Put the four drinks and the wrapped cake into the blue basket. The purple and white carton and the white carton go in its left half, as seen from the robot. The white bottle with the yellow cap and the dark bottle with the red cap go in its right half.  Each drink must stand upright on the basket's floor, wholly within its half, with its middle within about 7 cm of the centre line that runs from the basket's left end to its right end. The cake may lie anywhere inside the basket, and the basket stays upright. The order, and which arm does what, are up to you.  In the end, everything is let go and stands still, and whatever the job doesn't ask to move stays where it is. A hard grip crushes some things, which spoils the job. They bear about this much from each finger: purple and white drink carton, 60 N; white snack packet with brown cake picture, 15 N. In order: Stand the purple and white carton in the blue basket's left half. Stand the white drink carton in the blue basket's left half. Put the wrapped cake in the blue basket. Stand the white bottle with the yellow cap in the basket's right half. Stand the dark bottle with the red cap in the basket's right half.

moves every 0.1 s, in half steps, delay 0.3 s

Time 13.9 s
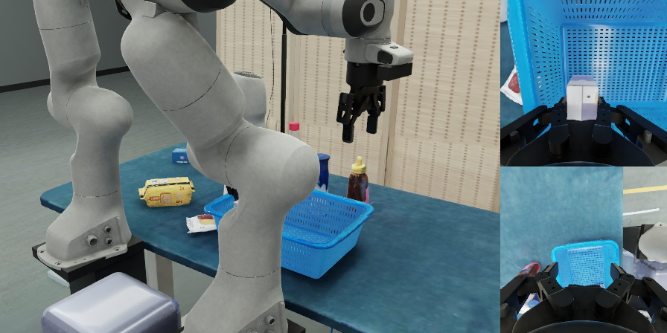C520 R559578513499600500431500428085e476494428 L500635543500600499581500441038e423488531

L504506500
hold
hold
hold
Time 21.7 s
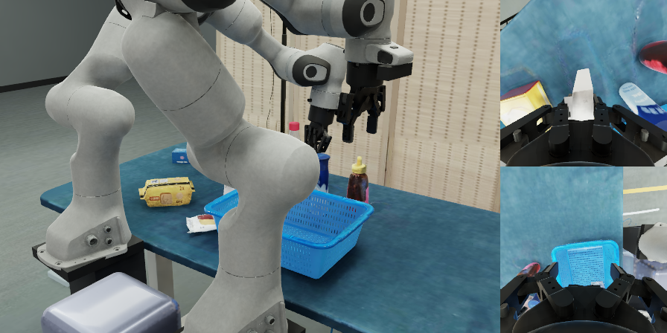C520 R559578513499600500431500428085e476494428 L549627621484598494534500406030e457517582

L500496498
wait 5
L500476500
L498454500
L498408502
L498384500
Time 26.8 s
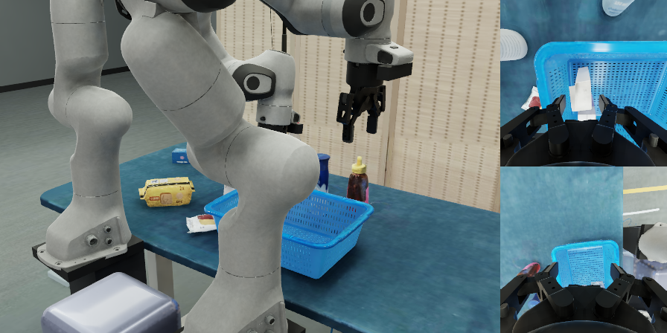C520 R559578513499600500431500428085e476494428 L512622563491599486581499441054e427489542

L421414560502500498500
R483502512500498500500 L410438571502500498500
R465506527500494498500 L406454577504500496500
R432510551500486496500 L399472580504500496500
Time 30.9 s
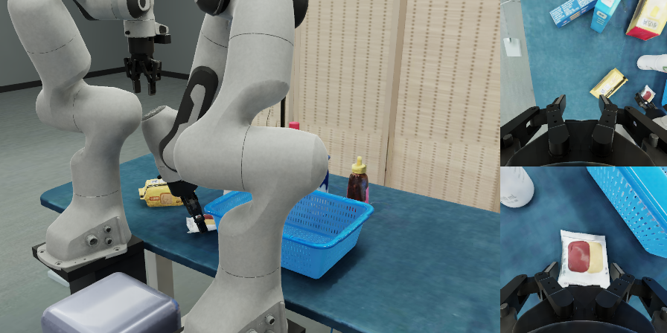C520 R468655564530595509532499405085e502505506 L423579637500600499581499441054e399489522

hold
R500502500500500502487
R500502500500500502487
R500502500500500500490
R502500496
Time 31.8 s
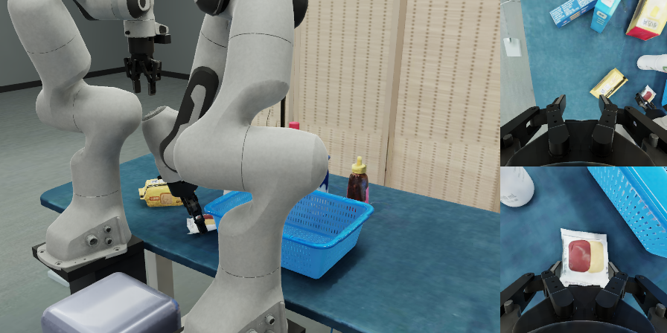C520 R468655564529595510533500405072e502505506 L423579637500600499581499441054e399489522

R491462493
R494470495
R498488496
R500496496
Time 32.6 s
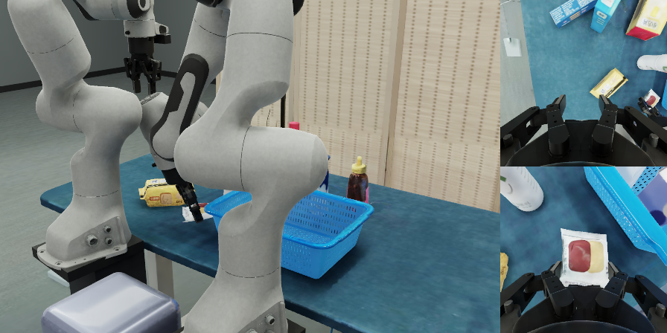C520 R466646563529595510533500405072e500500499 L423579637500600499581499441054e399489522

R504486519
R508472539
R520440564
R527422573
R546400543
R558392506
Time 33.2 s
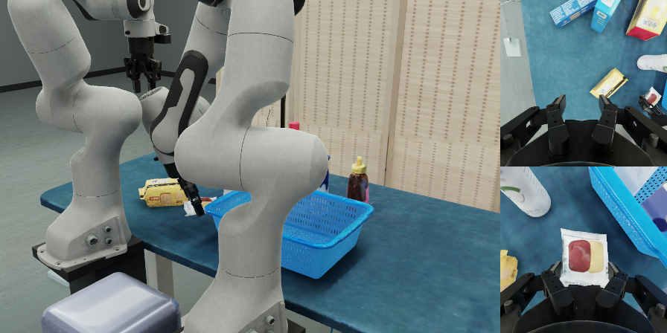C520 R467642569529595510532500405072e501499497 L423579637500600499581499441054e399489522

R562408466494478503500
R542444466493468505500
R536464465491464509500
R533466473491466507500
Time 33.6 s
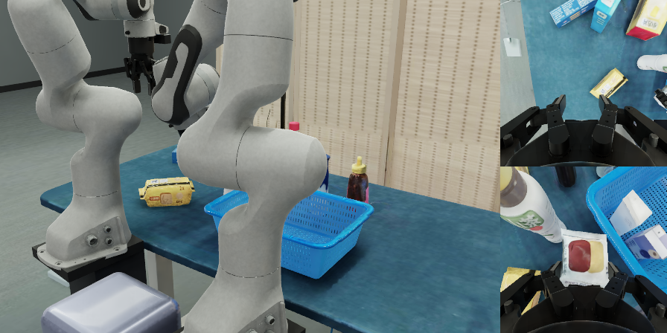C520 R477622576529595510535499406072e500493485 L423579637500600499581499441054e399489522

R543462470493460507500
R533478471495464506500
R540490466495460508500
R531488475495462506500
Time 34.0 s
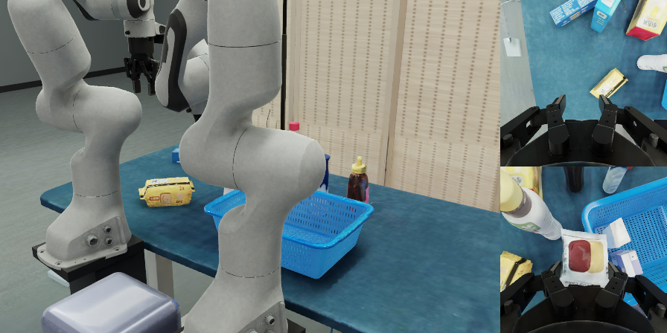C520 R485613570523597511559495419072e493488467 L423579637500600499581499441054e399489522

R546488464495450510500
R557496454495430510500
R572502445497418514500
R576500443499410512500
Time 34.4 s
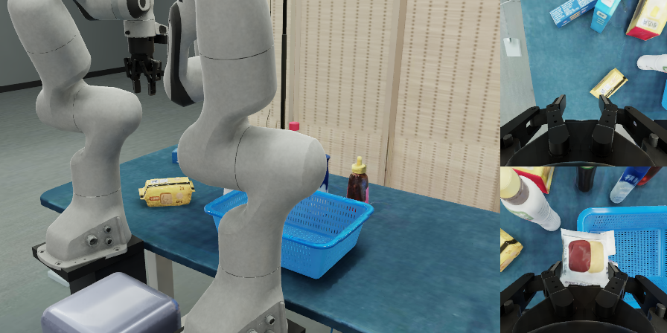C520 R493610564515598512580495441072e490487456 L423579637500600499581499441054e399489522

R572500441503404512500e543502438
R579500438507398513500e549504437
R586506430511394513500e553508435
R588510427513390513500e559510438
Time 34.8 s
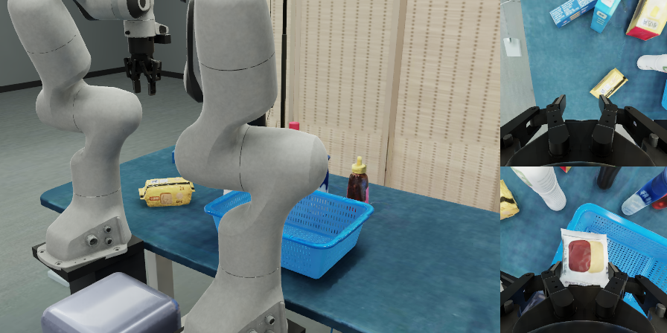C520 R504610555504599513599498485072e494487447 L423579637500600499581499441054e399489522

R582542430519388514500e569506473
R577574436523386514500e581502510
R553626455523398510500e585494589
R535668471523412508500e573496674
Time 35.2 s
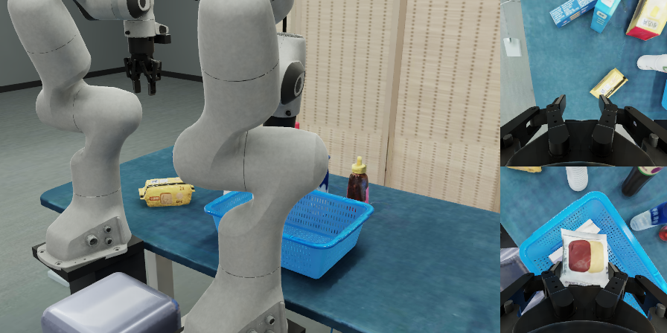C520 R517611546491598515593503536072e501488440 L423579637500600499581499441054e399489522

R526686483518438504500e524504738
R531660487507460495500e483514729
R535630488499474488500e466520694
R525596489495486489500e475522642
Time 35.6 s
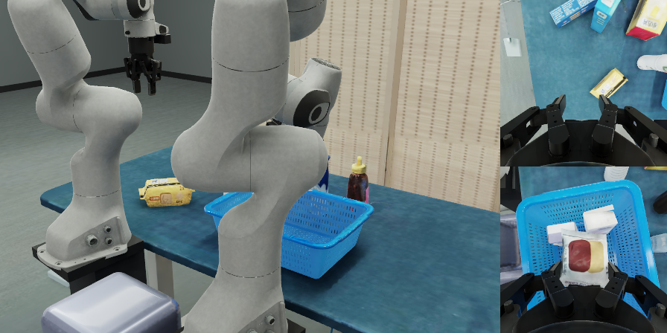C520 R522624540476595517569505572072e509488449 L423579637500600499581499441054e399489522

R504554496496496498500e498518574
R497504512
R504496502
R501506494e533502493
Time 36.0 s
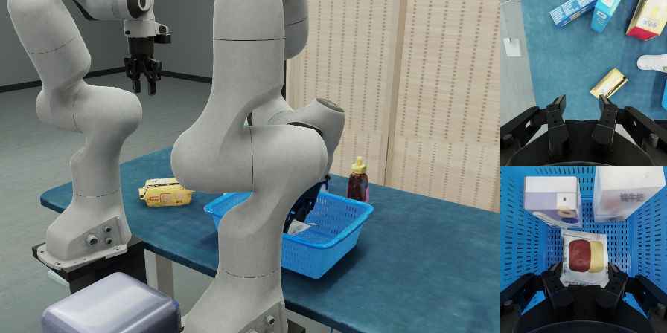C520 R525645538477597512559504581072e507490477 L423579637500600499581499441054e399489522

R498506500504498500500e548502487
R504504498512498503500e594506463
R504520498512498503500e636520470
R500534504512498501500e661534478
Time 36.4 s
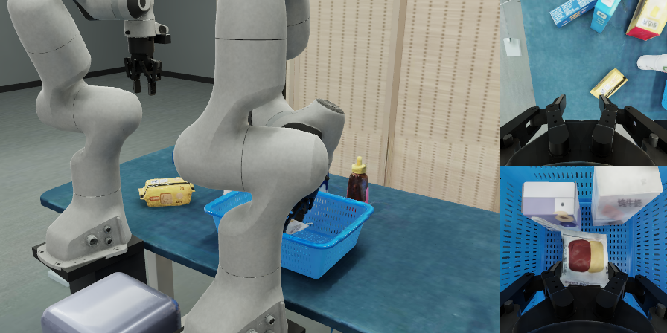C520 R525645539476596513559504581072e509490478 L423579637500600499581499441054e399489522

R499536512514500501500e667540479
R498530524516500504500e659544478
R495512534518500504500e621534474
R495500528514502501500e573522477
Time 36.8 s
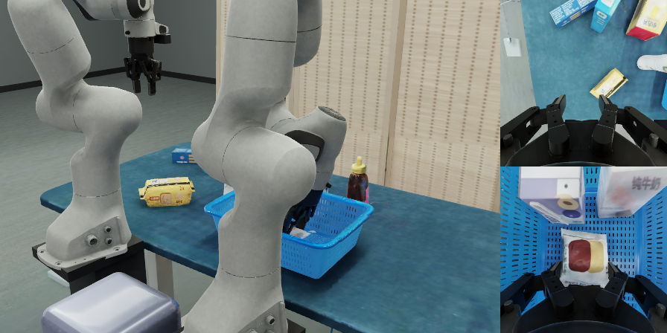C520 R526650535476596511558505581072e517492479 L423579637500600499581499441054e399489522

R497498508
R494500497
R498498502
hold
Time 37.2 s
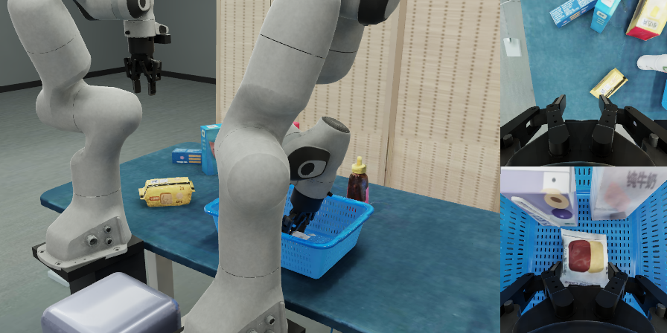C520 R526653539474595519558500581072e536498476 L423579637500600499581499441054e399489522

hold
hold
hold
hold
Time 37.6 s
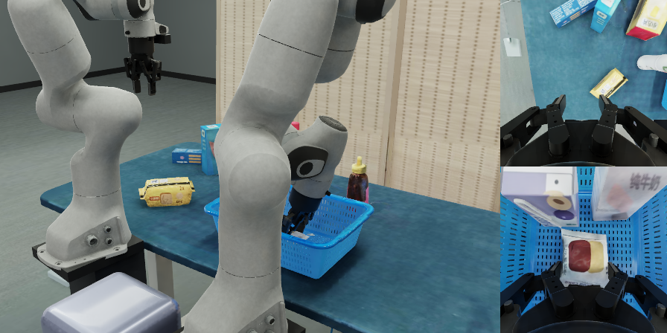C520 R525653539475595518559500581072e535497476 L423579637500600499581499441054e399489522

R500502500500498500513
R500502500500500500513
R500498500500500500510
R500494502
R500476500e489486469
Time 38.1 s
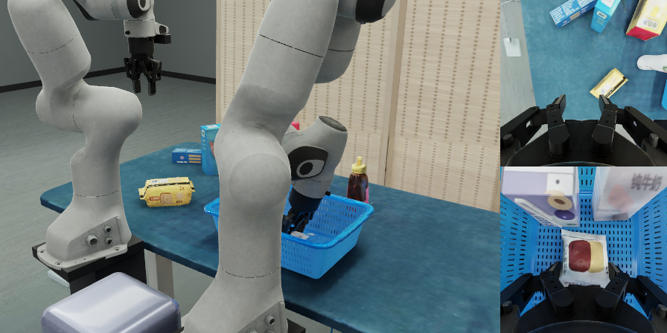C520 R525653539475595518558500581080e535497476 L423579637500600499581499441054e399489522

R500458498e471474451
R496424504
R488400515498500500500
R474376540494500495500e420464395
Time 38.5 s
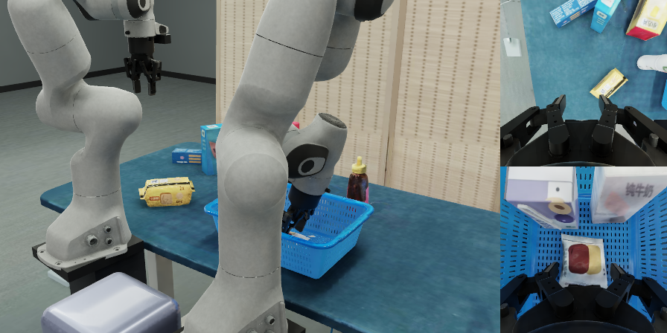C520 R525650539475595519558499581085e533496473 L423579637500600499581499441054e399489522

R468356553491502493500e438474381
R460340576487502487500e442480398
R454330596484504480500e442482422
R450336612481506474500e437484467
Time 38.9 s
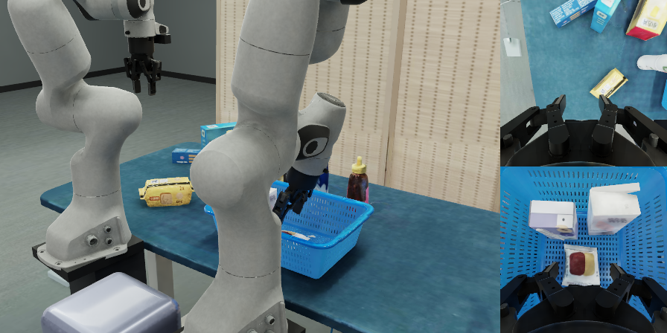C520 R523638543474595519558500581085e524490463 L423579637500600499581499441054e399489522

R446350619481506470500e439488510
R442380617483506474500e443492548
R449426601486504482500
R462450593489504489500
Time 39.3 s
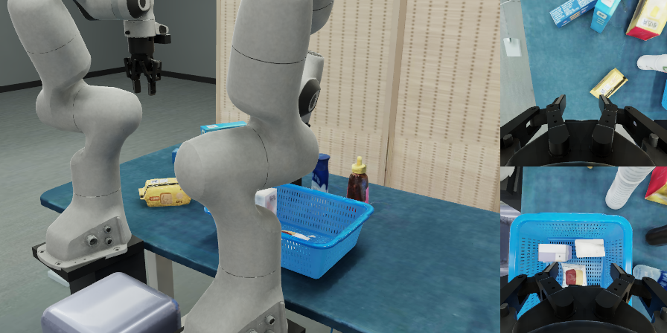C520 R514614559481597513559500581085e517488456 L423579637500600499581499441054e399489522

R454436600491504489500
R445432601491502491500
R447440601491502491500
R459458588494502495500
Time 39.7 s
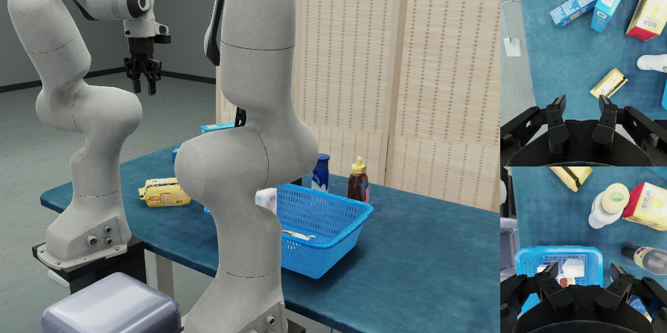C520 R503597581495600505561500579085e506488468 L423579637500600499581499441054e399489522

R464468575
R480498542
R492518521e471514523
R500518504e481508510
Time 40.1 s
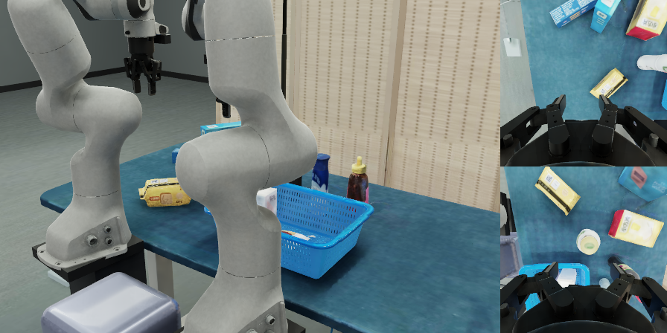C520 R492587600500600500562499578085e494492483 L423579637500600499581499441054e399489522

R500502504
R500492500
R504494500
hold
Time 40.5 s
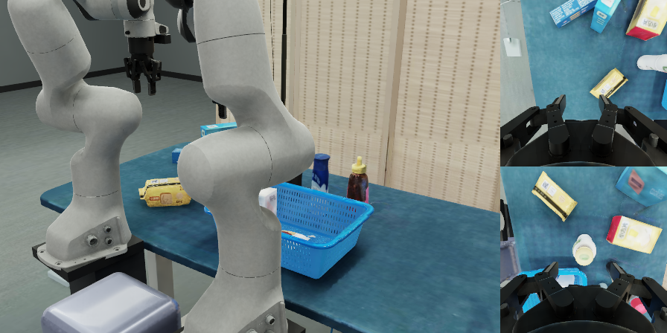C520 R490589604500600500562500578085e489495488 L423579637500600499581499441054e399489522

hold
hold
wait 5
R498526500500500500486
R496550500500500500486
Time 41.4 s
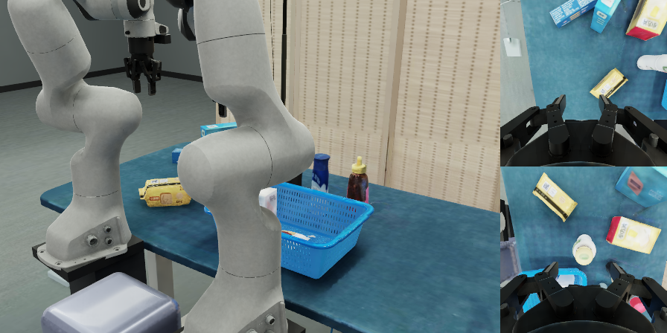C520 R490588604500600500562500578085e489495488 L423579637500600499581499441054e399489522

R498566502500500498489
R500558504
R500538504
R502530504
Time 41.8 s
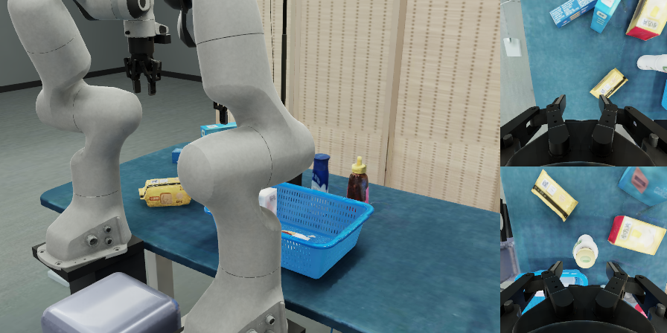C520 R490595604500600499562501578072e488496489 L423579637500600499581499441054e399489522

R500516502
R500506502
hold
hold
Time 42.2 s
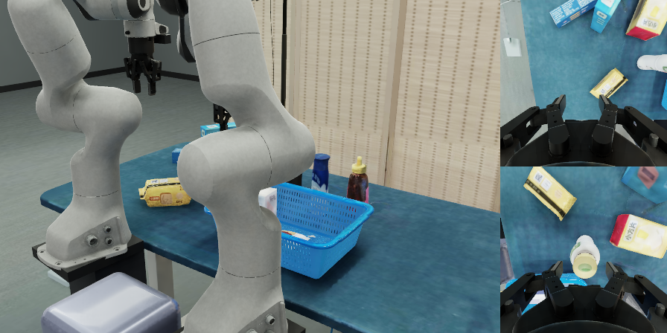C520 R490603604500600499562500578071e486497492 L423579637500600499581499441054e399489522

hold
hold
R500502500500500500460
R500504500500500500460
R500504500500500500460
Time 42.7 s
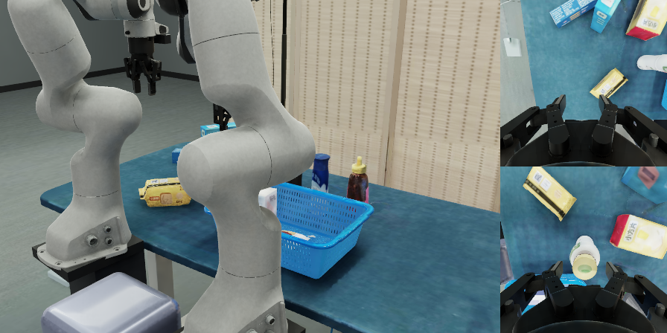C520 R490603604500600500562500578071e486498492 L423579637500600499581499441054e399489522

R500504502500500500460
R500502502500500500460
R500500502500500500461
R500492502500500500463
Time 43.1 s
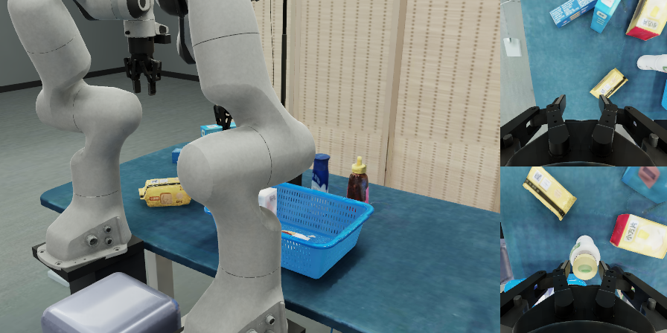C520 R490603604500600500562500578043e486498492 L423579637500600499581499441054e399489522

R500484502500500500463
R500466502500500500463
R500450500
R500450498
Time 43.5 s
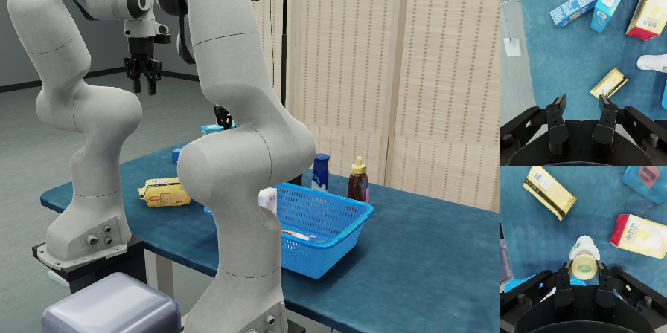C520 R490603604500600500562500578037e486497492 L423579637500600499581499441054e399489522

R500464498
R500484500
R500492502
R502492500
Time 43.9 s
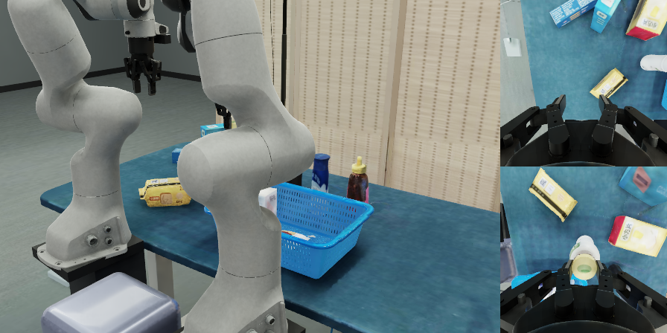C520 R490595604500600500562500578037e488496490 L423579637500600499581499441054e399489522

R502492500
R502492500
R500492500
R500494500
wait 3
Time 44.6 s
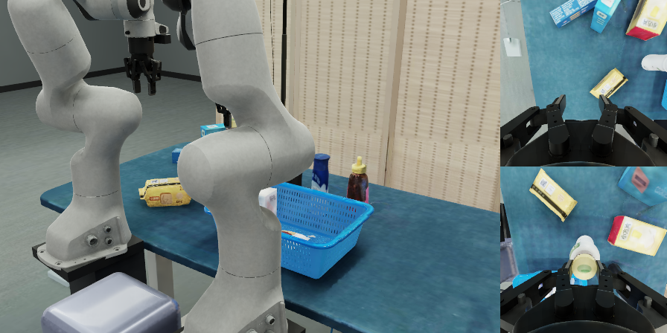C520 R490594604500600500562500578037e488496490 L423579637500600499581499441054e399489522

hold
R500478500
R500454500
R508416483
R518396466500502500490
R538404427500508500490
